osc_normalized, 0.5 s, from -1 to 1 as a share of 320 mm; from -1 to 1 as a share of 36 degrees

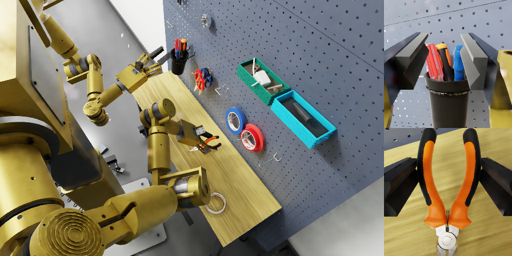R 493 -71 72, 65 -4 -76, -14 -99 -7, 57. L 411 272 332, 92 37 16, 39 -90 -17, 32. Camera 198 -560 984, 22 54 -82, 93 -38 0

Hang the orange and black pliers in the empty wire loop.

[0.001, -0.002, 0.094, -0.007, -0.359, 0.078, 0.66, 0.000, 0.000, 0.000, 0.000, 0.000, 0.000, 0.26]
